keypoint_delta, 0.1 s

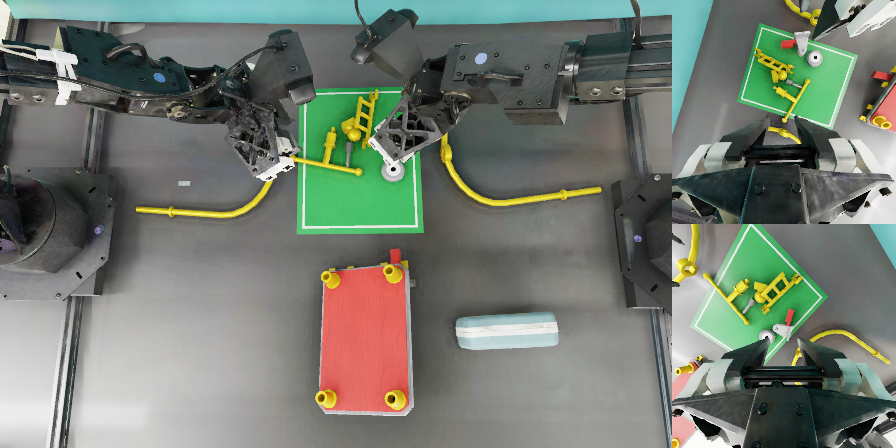R 83 605 282, -13 98 18, 76 -2 65, 45. L -89 595 277, 47 87 16, 33 0 -94, 41. Camera 680, -4 97 23, 100 4 0

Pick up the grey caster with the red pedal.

R479507505522507492542500483 L500500500499500504502500495
